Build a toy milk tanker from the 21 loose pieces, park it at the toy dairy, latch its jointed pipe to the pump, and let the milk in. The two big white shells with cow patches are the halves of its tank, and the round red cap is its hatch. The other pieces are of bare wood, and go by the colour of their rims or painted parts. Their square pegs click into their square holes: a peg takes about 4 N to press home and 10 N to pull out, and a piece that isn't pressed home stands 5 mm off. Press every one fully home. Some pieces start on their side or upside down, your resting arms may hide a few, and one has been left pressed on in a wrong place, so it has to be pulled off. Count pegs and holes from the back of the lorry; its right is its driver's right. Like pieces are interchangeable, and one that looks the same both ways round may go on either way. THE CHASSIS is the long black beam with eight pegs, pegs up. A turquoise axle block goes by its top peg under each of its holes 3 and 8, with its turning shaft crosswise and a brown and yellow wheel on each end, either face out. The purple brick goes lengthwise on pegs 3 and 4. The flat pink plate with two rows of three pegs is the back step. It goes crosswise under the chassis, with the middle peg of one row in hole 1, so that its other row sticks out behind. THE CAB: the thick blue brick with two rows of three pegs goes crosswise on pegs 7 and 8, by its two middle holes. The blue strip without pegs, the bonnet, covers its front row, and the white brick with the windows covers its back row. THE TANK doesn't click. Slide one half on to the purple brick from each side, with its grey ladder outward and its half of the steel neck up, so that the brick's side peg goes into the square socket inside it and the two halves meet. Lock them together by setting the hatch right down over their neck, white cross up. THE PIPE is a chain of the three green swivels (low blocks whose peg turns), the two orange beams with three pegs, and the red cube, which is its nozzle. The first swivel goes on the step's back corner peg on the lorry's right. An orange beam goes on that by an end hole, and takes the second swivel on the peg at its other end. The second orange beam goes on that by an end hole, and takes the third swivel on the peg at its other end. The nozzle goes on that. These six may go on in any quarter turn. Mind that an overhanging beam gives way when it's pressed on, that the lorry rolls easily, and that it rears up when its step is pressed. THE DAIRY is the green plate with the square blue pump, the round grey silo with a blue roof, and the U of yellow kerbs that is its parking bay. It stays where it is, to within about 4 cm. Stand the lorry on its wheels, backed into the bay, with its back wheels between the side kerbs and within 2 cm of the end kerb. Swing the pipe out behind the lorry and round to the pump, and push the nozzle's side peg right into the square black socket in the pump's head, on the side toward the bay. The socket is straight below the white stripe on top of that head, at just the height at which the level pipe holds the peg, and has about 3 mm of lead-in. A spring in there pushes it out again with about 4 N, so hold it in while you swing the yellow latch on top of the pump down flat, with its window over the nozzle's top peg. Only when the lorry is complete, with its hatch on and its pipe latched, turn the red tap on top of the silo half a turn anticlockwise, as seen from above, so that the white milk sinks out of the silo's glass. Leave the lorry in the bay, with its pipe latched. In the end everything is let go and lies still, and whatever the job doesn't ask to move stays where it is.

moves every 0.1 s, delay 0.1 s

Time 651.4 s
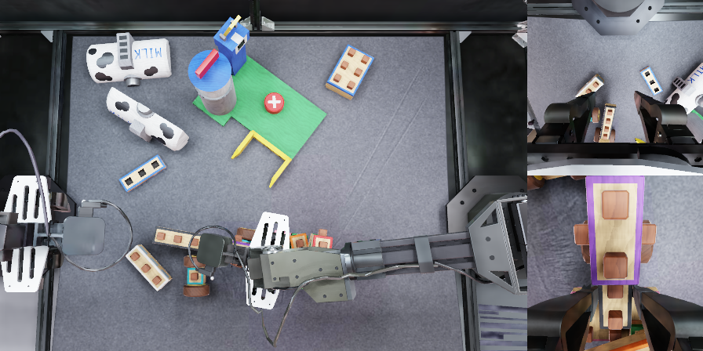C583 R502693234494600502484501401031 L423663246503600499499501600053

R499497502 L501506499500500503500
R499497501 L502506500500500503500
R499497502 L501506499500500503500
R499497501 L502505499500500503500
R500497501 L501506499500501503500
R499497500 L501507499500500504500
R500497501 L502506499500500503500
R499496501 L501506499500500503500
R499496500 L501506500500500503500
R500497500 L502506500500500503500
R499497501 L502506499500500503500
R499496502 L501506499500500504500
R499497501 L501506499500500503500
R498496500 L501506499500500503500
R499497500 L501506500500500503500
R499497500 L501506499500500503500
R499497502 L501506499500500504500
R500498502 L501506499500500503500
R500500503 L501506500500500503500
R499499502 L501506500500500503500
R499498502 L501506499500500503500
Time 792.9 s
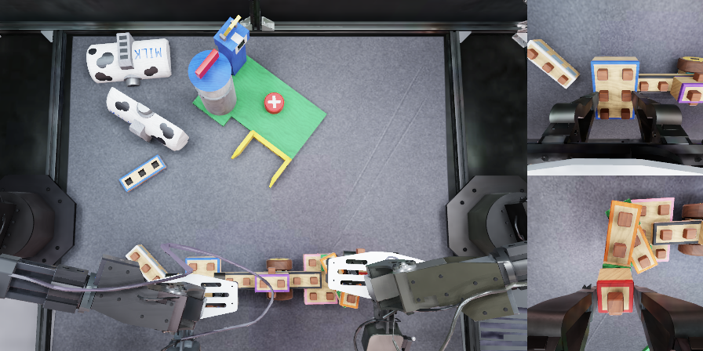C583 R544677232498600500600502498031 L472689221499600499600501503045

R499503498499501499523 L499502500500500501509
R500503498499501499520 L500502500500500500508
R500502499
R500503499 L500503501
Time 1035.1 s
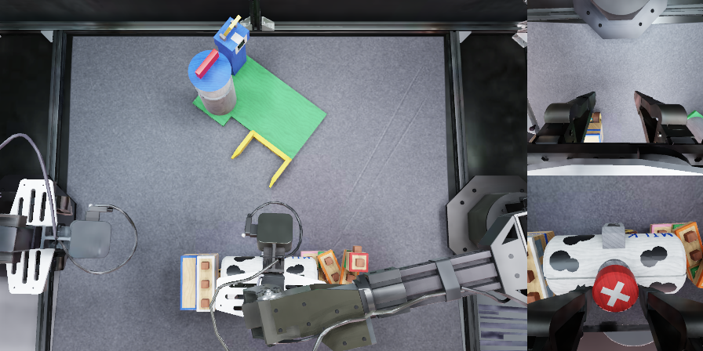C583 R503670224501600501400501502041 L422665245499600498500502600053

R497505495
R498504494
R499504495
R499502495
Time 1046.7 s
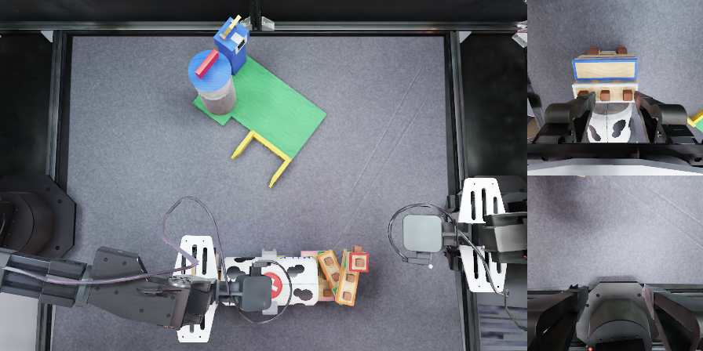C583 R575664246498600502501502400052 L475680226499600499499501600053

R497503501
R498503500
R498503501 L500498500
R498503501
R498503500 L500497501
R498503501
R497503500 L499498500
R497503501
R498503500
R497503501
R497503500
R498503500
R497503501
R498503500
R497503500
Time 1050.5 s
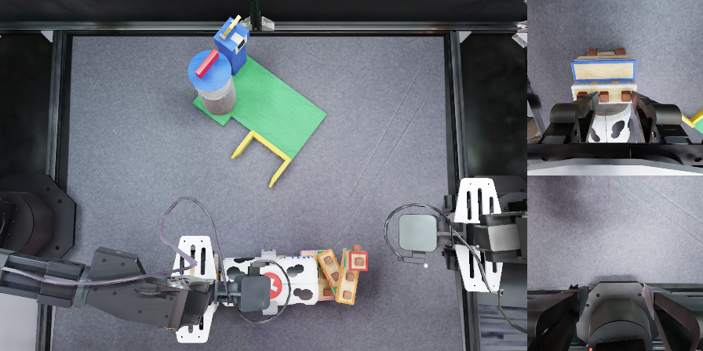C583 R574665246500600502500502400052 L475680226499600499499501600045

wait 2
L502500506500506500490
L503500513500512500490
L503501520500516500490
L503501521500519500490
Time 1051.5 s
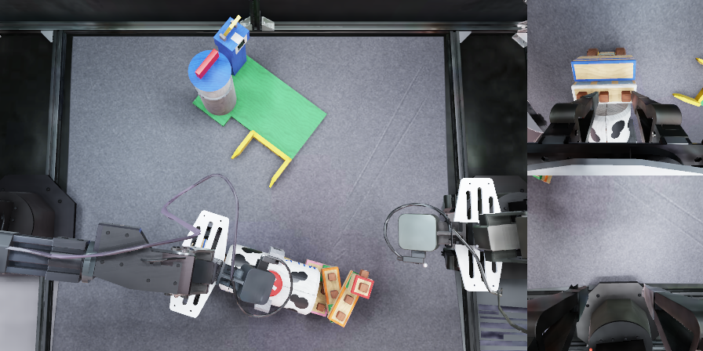C583 R574665246499600502500502400052 L477680237499600500534500594045

L497501524499517501490
L493501525499517501490
L485501525500513501490
L479501524500509501490
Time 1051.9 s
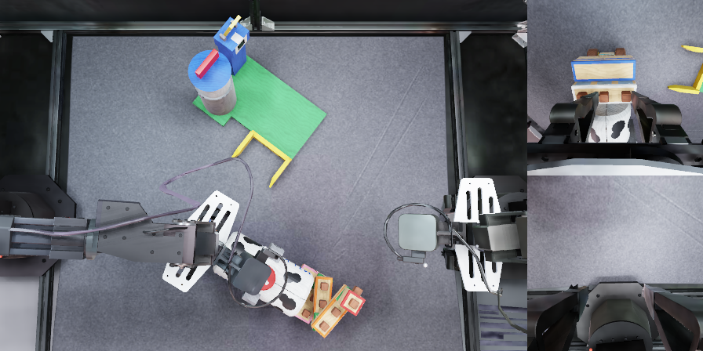C583 R574665246499600502500502400052 L476680245499600500553501585045

L475501523499505501490
L473501522499504501490
L471501520
L470501519
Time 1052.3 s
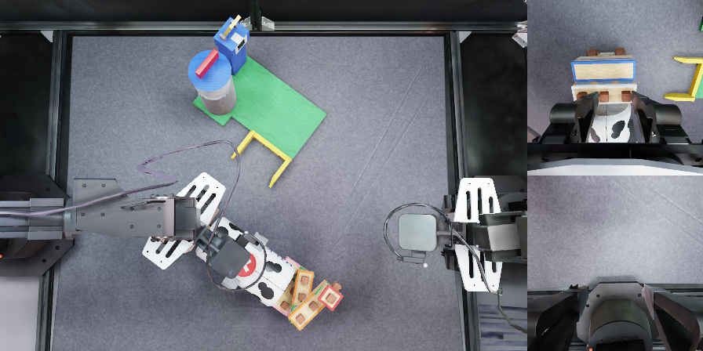C583 R574665246499600502500502400052 L468680253498600500558501581045

L469502518499498500490
L469502516499497500490
L470501513499495500490
L468502513499494500490
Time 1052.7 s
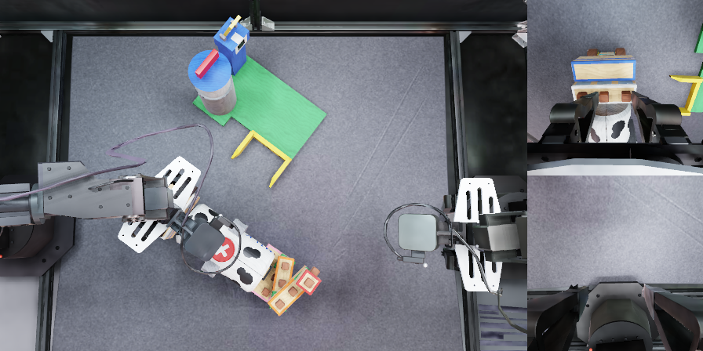C583 R574665246499600502500502400052 L459680258498600500556501583045

L467502508499491500490
L467502504499488500490
L469502497499484500490
L471503492499482500490
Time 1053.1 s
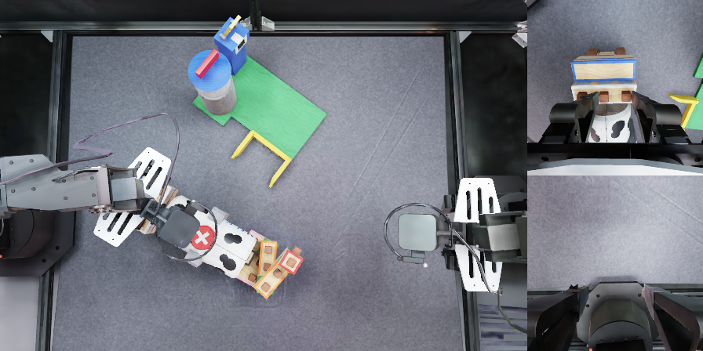C583 R574665246499600502500502400052 L449679259499600500545500589045

L475504487499481500490
L479503485499481500490
L483503482499482500490
L485504480498482500490
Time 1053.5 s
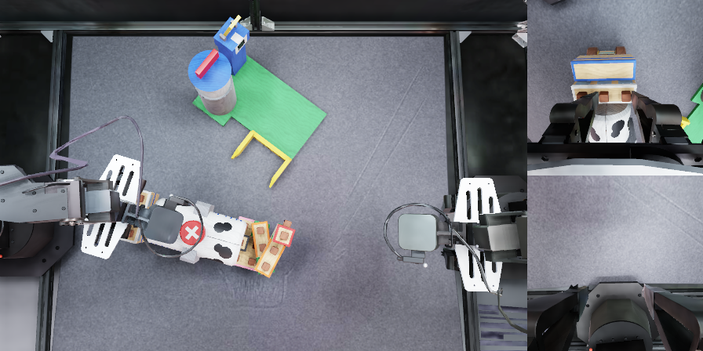C583 R574665246499600502500502400052 L443679254500600500521500598045

L487504480498482501490
L489504479498482501490
L491505479499482501490
L492504479499482501490
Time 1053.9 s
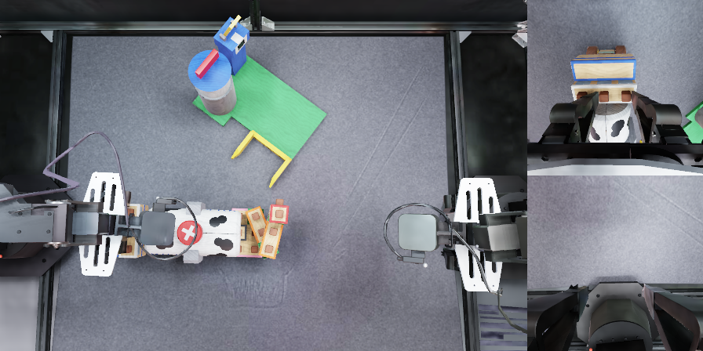C583 R574665246499600502500502400052 L440679247501600499497501600045

L493505479499482502490
L494504478499482501490
L496505478499482502490
L497505479499482502490
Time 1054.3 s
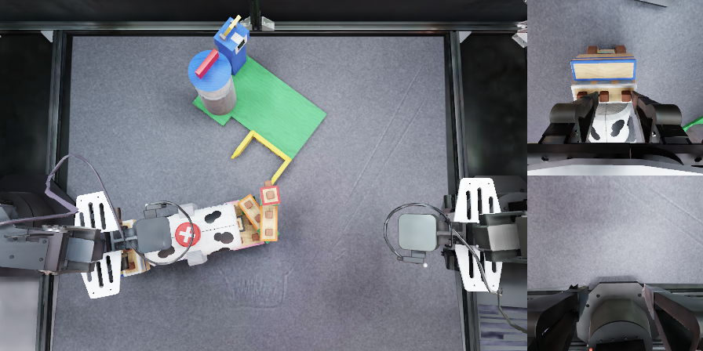C583 R574665246499600502500502400052 L440679240501600499474501597045

L501504479499482501490
L503505480499482502490
L505505480499482502490
L507505481499481502490
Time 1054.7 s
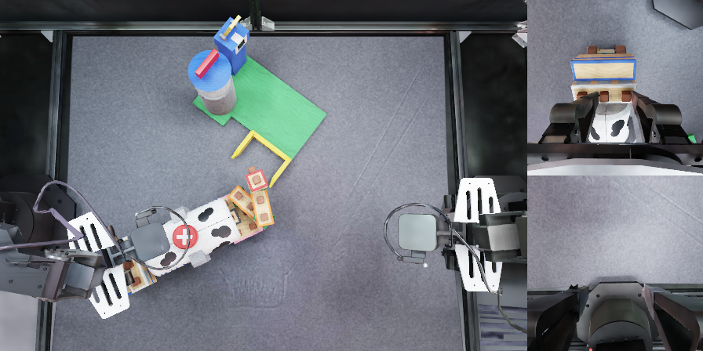C583 R574665246499600502500502400052 L441679232502600499452502588045

L508504481499481501490
L508504482499482501490
L505504489500489502490
L505504491500490502490
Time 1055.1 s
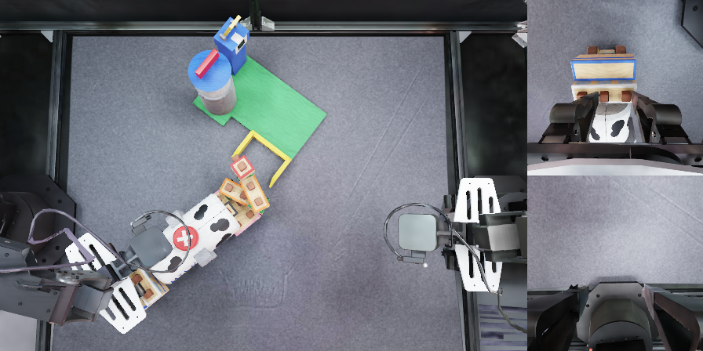C583 R574665246499600502500502400052 L444679226502600499435502576045

L505504491500490502490
L504504491500491502490
L504504493500492502490
L502504497500495502490
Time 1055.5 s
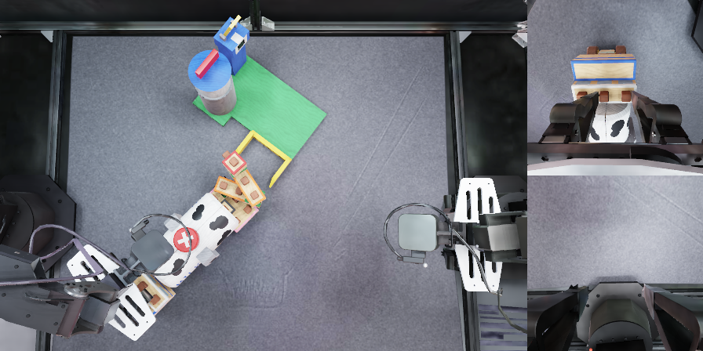C583 R574665246499600502500502400052 L446679224502600499427502569045

L502504495500495501490
L503504495500493501490
L502504493500492502490
L502504495500494502490
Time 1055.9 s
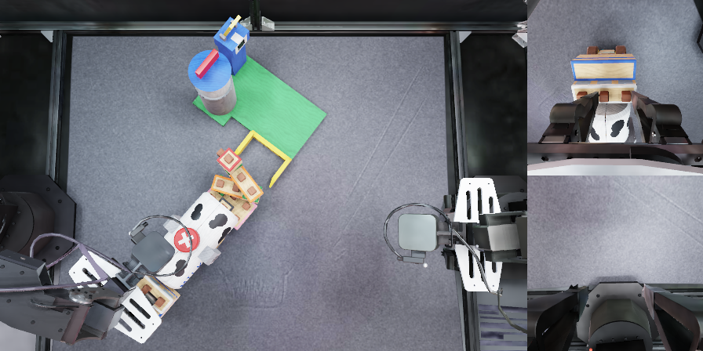C583 R574665246499600502500502400052 L448679222503600499422503563045

L501504498500497502490
L499503499
L499504500
L499503500
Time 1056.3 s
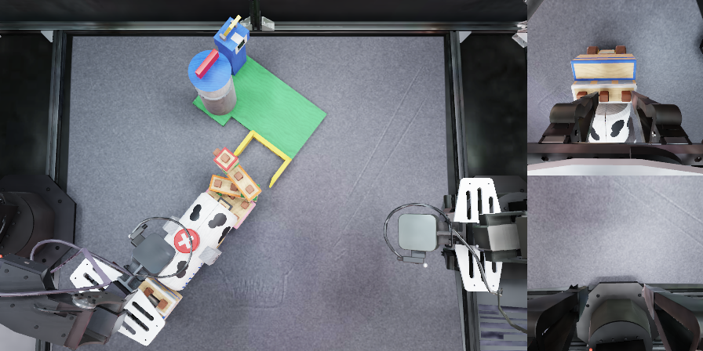C583 R574665246500600502500502400052 L448679221502600499421502561045

L499504501
L499503501
L499503500
L498504501
L498504501
L499504501
L498504501
L499504501
L499503500
L498504501
L499504501
L498504501
L502507507
L506511513
L511510518
L513509521
L514507521
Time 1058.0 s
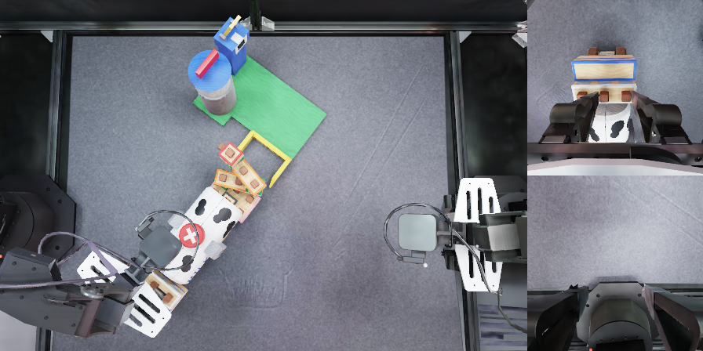C583 R574665246500600502500502400052 L451680225503600499421503562045

L514506522
L513507523
L513507523
L513507522
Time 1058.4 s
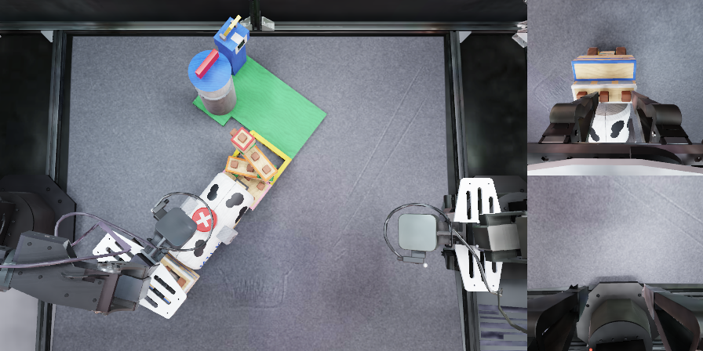C583 R574665246500600502500502400052 L457680232503600499422503562045

L512507523501498503490
L512507522501498503490
L512506522
L507507517
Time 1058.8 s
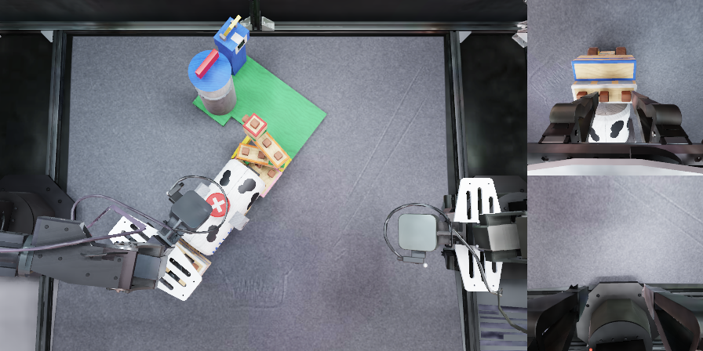C583 R574665246500600502500502400052 L462680238503600499421503562045

L505507517
L505507515
L504507515
L503507514
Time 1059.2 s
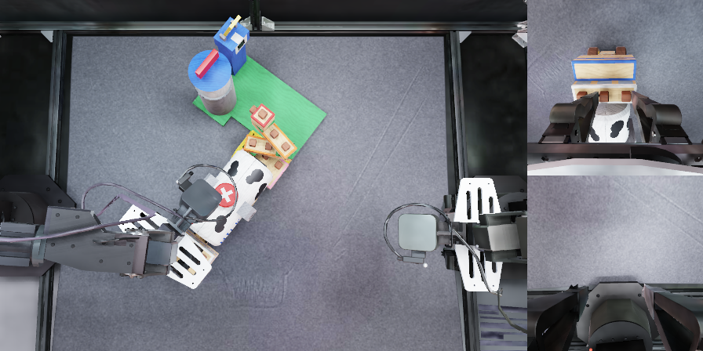C583 R574665246500600502500502400052 L465680242503600499421503562045

L503507513
L502507512
L502507512
L502507513
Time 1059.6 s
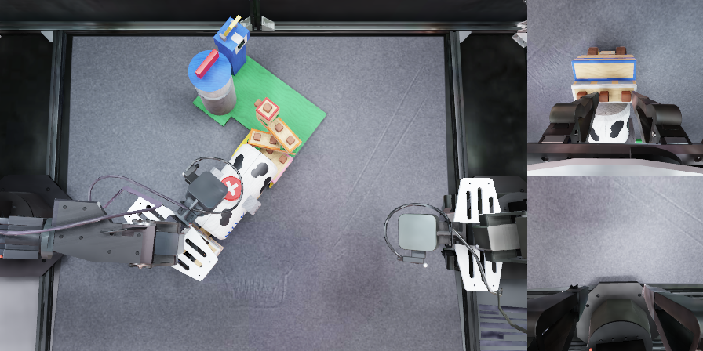C583 R574665246500600502500502400052 L467680244503600499421503561045

L500507511
L499506508
L497507506
L496508506500499503490
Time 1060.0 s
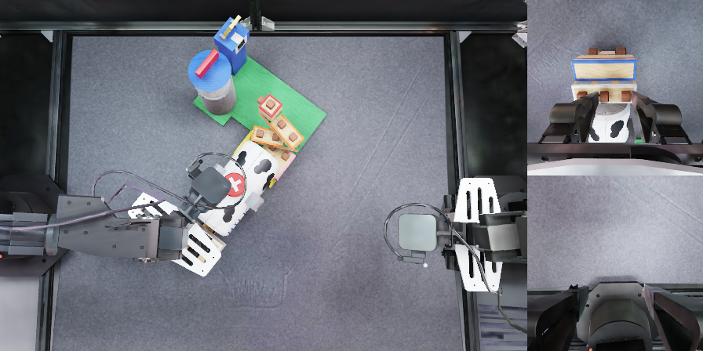C583 R574665246500600502500502400052 L468680245503600499421503561045

L496507506
L496507506
L497507506
L496507505
L496507505
L496507505
L497507505
L497507505
L496506505
L497506505
L497506505
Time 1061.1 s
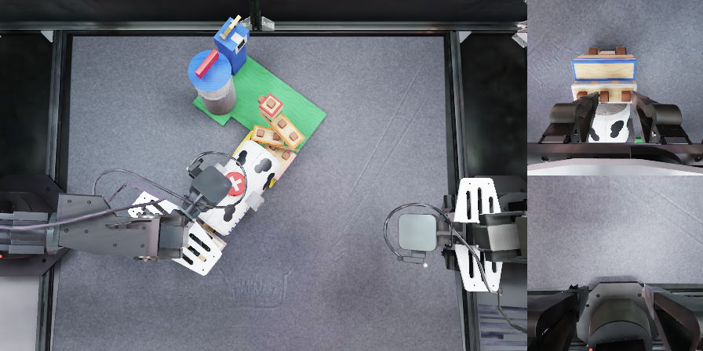C583 R574665246500600502500502400052 L468680246503600499421503561045

L497506504
L496507503
L496506504
L496506503
L495507503
L496506503
L498505506500495502490
L499506508499492502490
L500506510500493503490
L503505514500494502490
L503505516500495502490
L501505515500497502490
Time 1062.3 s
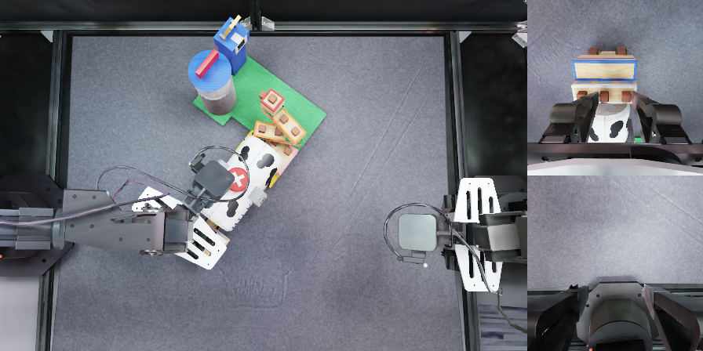C583 R574665246500600502500502400052 L470680247503600499419503559045

L499505511500498502490
L499505511500498502490
L500505511500498503490
L500505512500498502490
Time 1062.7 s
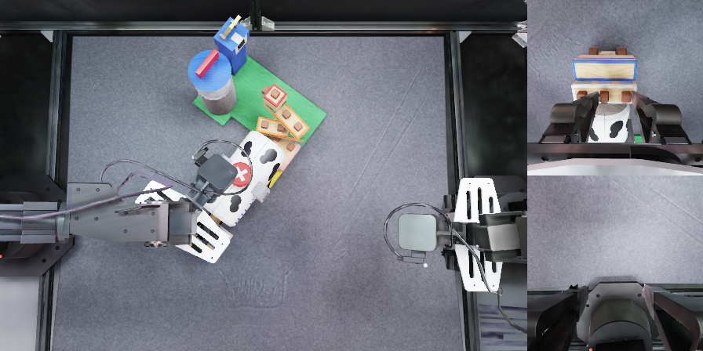C583 R574665246500600502500502400052 L472680250503600498419504558045

L499506511500499503490
L500506514
L500505515
L500505514
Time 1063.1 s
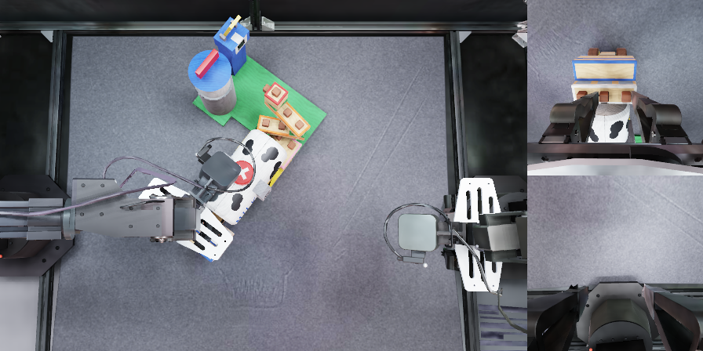C583 R574665246500600502500502400052 L472680250502600497419503559045

L500505515
L500505514
L499505514
L500505515502498501490
L499505514
L499505515502498501490
L500505514
L499506514
L500505515502498500490
L500505514
L500505514
L500505515
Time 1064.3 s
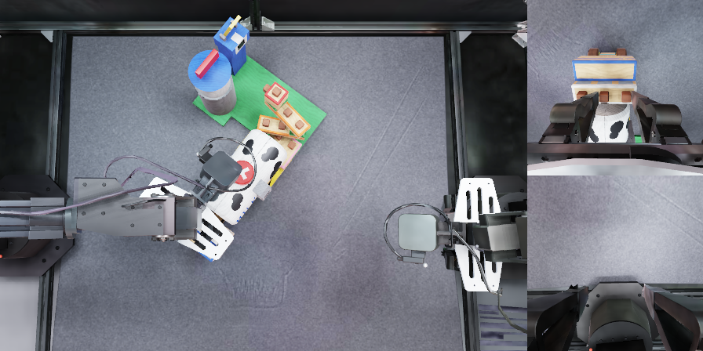C583 R574665246500600502500502400052 L472680250502600497419503559045

L497506512502498502490
L496505507
L496505507
L495506507501499503490
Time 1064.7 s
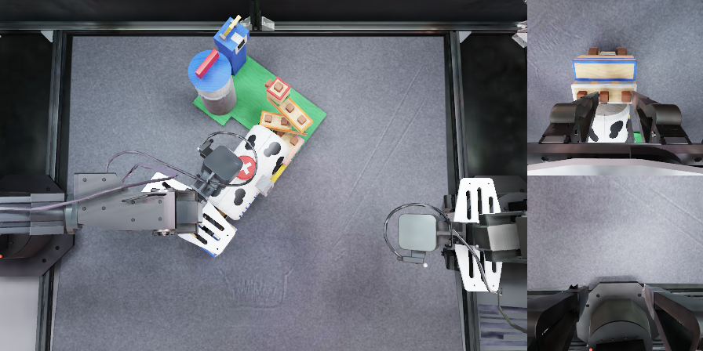C583 R574665246500600502500502400052 L473680252503600498419504559045

L496505507
L496505507
L496505506
L495506506501499503490
L496506506
L496505507
L495505507
L495505507
L496505506
L496505506
L496505507
L495506507
L495505507
L496505507
L498505510501499502490
L501504513
L503504516
L504504518502498502490
L501505512
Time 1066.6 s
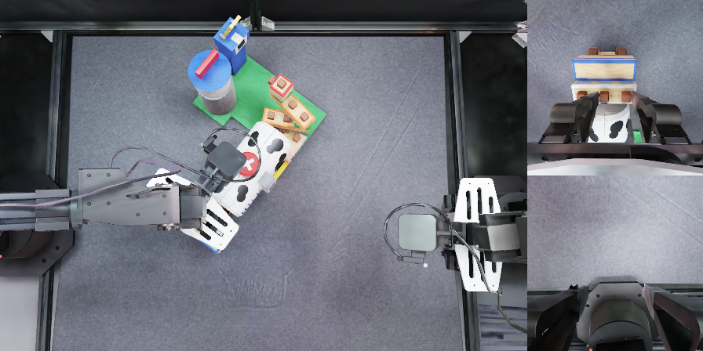C583 R574665246499600502500502400052 L474680254503600498419504559045

L500505512
L500504512
L500503513
L501504513
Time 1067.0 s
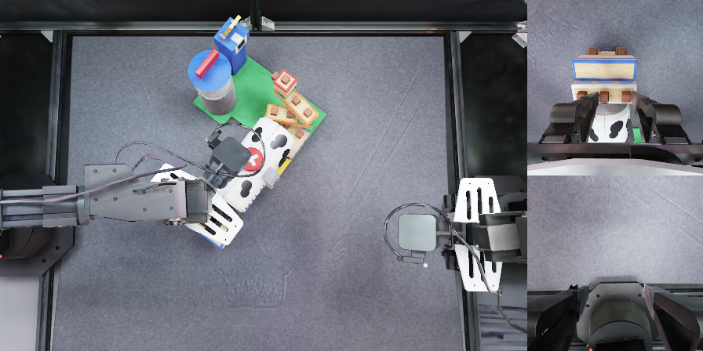C583 R574665246499600502500502400052 L476680256503600498419503558045

L501505513
L501504514500499502490
L499505512
L498504508
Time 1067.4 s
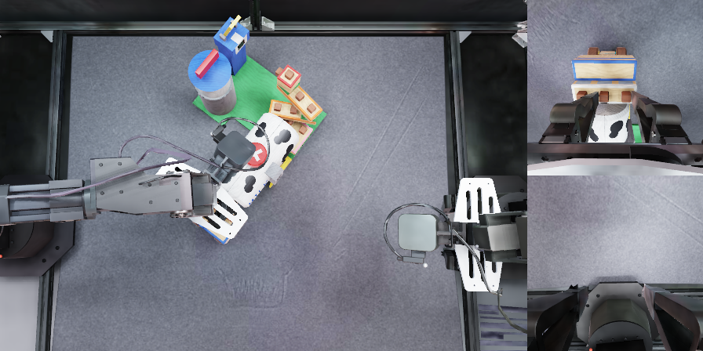C583 R574665246499600502500502400052 L478680259503600498419503559045

L496504507
L496504506
L496504507
L496504507
L496504506
L497504506
L496504507
L496504505
L496504505
L496504506
L496504505
L496504507
L496504505
L496504506
L497503506
L496504506
R500488500 L496503504
R500477501 L496502503
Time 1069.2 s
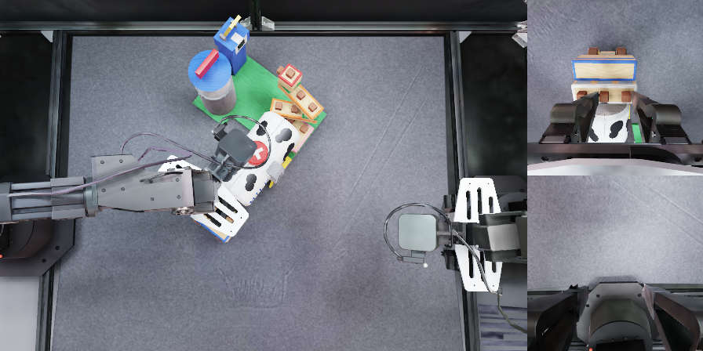C583 R574664246500600502500502400052 L478680259503600498419503559045

R486478511501485505500 L496502503
R473486521503471508500 L496502501
R460495534505460511500 L496502501
R453501540507454513500 L496502501
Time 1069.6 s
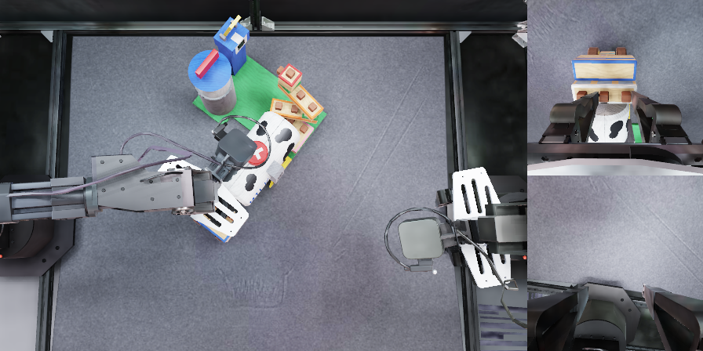C583 R567659251492600503533506406052 L478680259503600498419503559045

R451503545511452513500 L497502501
R451503545514452512500 L497502501
R452503546517452510500 L496502501
R454504547519453509500 L497502501
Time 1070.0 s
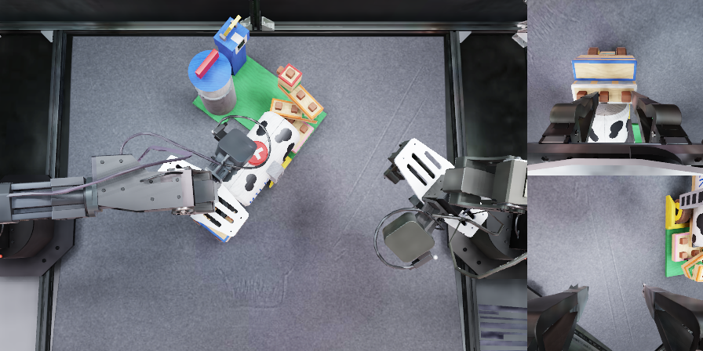C583 R551661267475596509582526448052 L478680259503600498419503559045

R455502549523454508500 L496502501
R456502550525455507500 L496502502
R457502551528456504500 L497501502
R460502553530458502500 L496502502
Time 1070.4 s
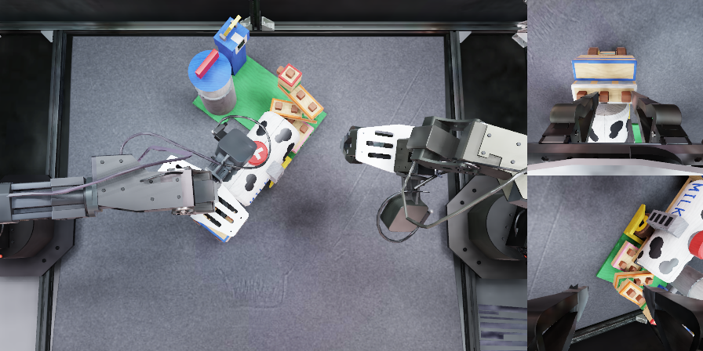C583 R536664285461590518592537515052 L478680259503600498419503559045

R461501553532459500500 L496502501
R464500553534460498500 L496502501
R469502549531466497500 L497502501
R472503544529471497500 L496503502
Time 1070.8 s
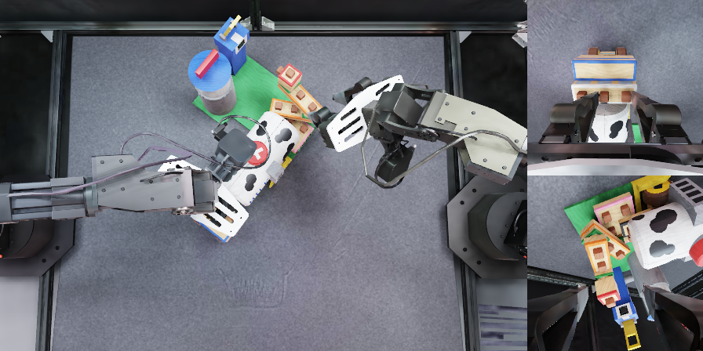C583 R523666302451582530569515571052 L478680259503600498419503559045

R480507531519483498500 L497502500
R486510519510492500500 L496503501
R493505509504497501500 L496502502
R497499506503499502500 L496502502
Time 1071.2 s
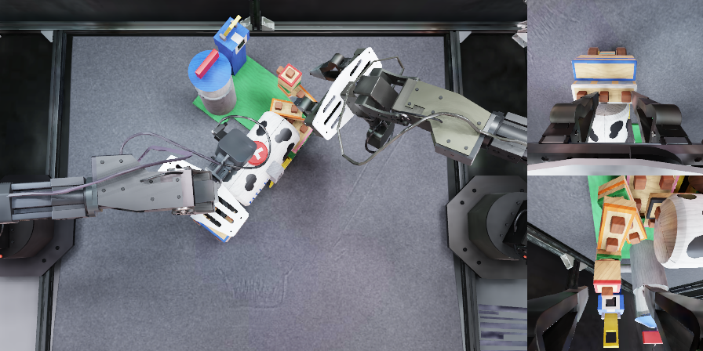C583 R517671310448578534557502582052 L478680259503600498419503559045

R500496505 L497502502
R500495503 L496503501
R502497502 L496503501
R502496502 L497502501
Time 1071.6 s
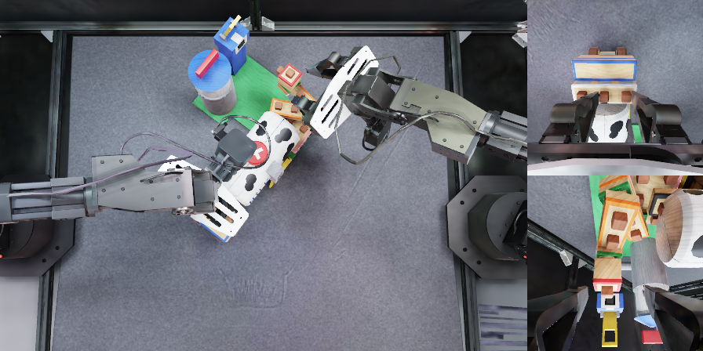C583 R517670311447577535556501583052 L478680259503600498419503559045

R503498503 L497502502
R502496502 L497503503
R502497502 L496503501
R502498502 L497502501
R502497502 L496503501
R502497502 L497502502
R503497502 L497502502
R502497501 L497502502
R502497502 L496503502
R500502507499501500500 L496502502
R498505511499501499500 L497502501
R498503511 L497502501
R496503509 L497501501
R494502507 L497502501
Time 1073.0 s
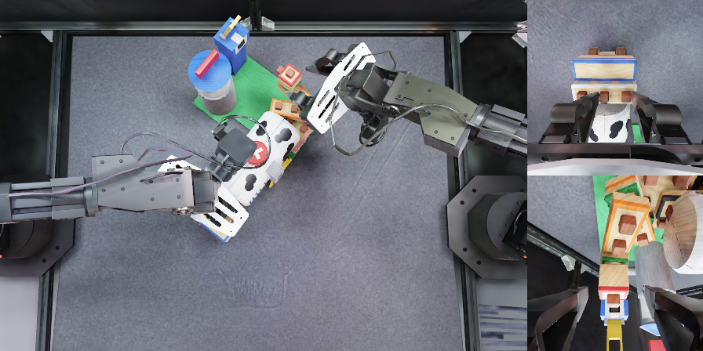C583 R517673313449579534557501582052 L478680259503600498419503559045

R494502507 L496502502
R495499507 L496502502
R495498506 L497502501
R495498506 L497502501
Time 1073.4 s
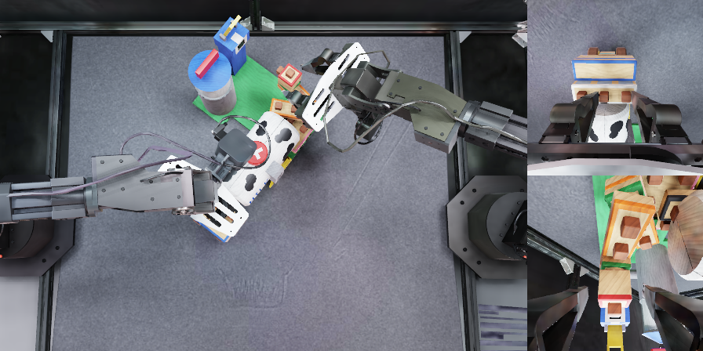C583 R515676314450579534557501582052 L478680259503600498419503559045

R494500506 L497502501
R495500507 L496502501
R496497505 L496502502
R497494503 L497502501
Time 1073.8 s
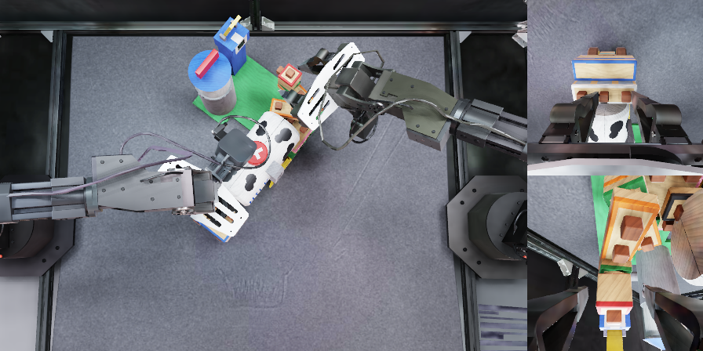C583 R513678315450579534557501582052 L478680259503600498419503559045

R498493503 L497502501
R499494503 L497502501
R499493503 L496502501
R500494503 L497502501
R500493504 L497501501
R499493503 L497502502
R500493503 L497502501
R499494502 L497501501
R499494502 L496502501
R499494502 L496502501
R498493502 L497502501
R499494502 L497502501
R499494502 L497502502
R499494502 L497502502
R499494502 L497502501
R499495502 L497502501
R499495501 L497502502
R498493501 L497501502
R497492501 L497502501
R496492501 L497502501
R497493501 L497502501
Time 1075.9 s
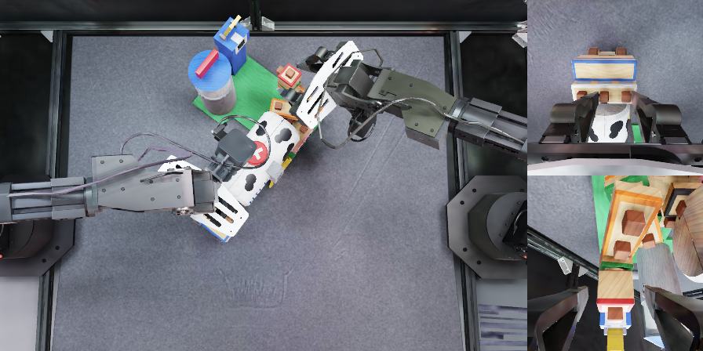C583 R513677316449579534557501582052 L478680259502600498419503559045

R498496500 L497502500
R499496500 L496503502
R499496500 L497502502
R499496501 L497502502
R499496500 L497502502
R499496500 L497502502
R499496500 L497502502
R499497500 L497502501
R498495500 L498502502
R499496499 L497502502
R499497500 L497502502
R498494500 L497502501
R498497499 L497502502
R498496499 L498502501
R499497500 L498501502
R498496499 L497502502
R499497500 L498502502
R499496500500499500460 L497502502
R499497500500499500460 L498502502
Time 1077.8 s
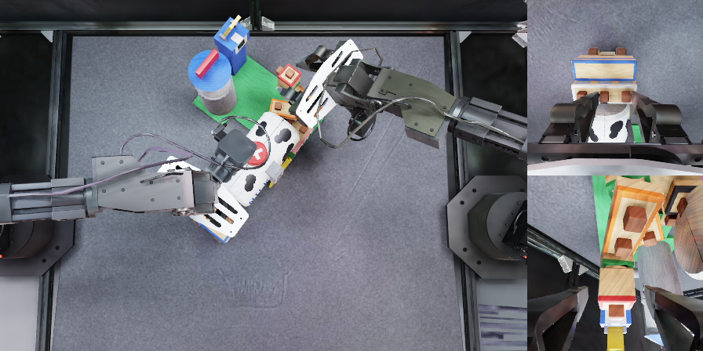C583 R513677316449579534557501582039 L477680259502600498419503559045

R498495500500500501460 L498502502
R499496500501500501469 L498502502
R499496500501500501469 L497502502
R498496500500500501469 L498502502
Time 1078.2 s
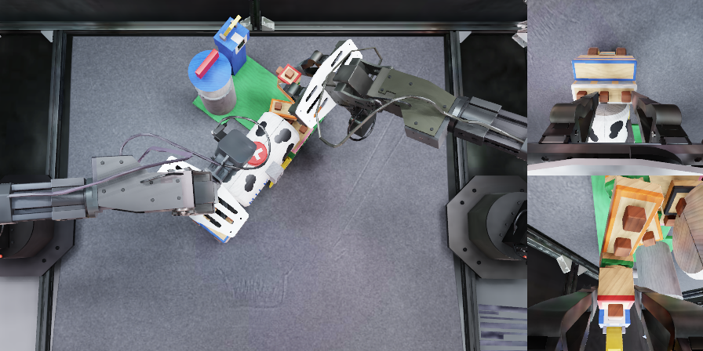C583 R513677316449579534557501582031 L477680259502600498419503559045

R499496500 L498502503
R500497500 L498502502
R499497501 L497501503
R499496501 L497502502
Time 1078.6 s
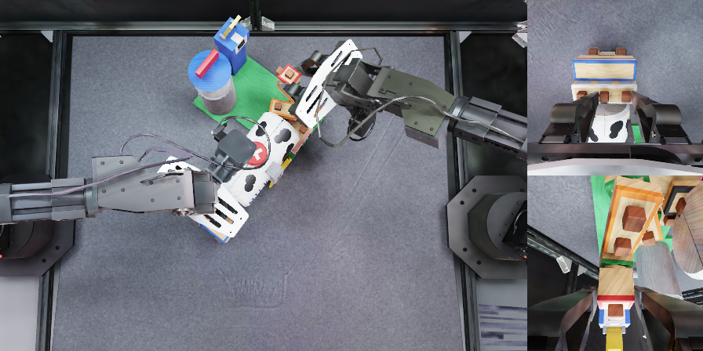C583 R512677316449579534557502582031 L477680258502600498419503558045

R499497501 L497502502
R499495501 L498502503
R499496501 L498502502
R499497500 L498502502
R499495501 L498502502
R499495501 L498502502
R499496501 L498501502
R499495500 L498502503
R500496501 L498501503
R500496501 L498502502
R499496500 L498502503
R500495501 L498502503
R499495500 L498501502
R499496502 L498502502
R500496501 L498502502
R499496501 L498501502
R500497501 L498502503
R500495501 L498502503
R499496501 L498501502
R504496504502503501490 L498501502
R510496508502505502490 L498501502
R515497509502506502490 L498501503
R518495510502506502490 L498501503
R520496509501505501490 L498502502
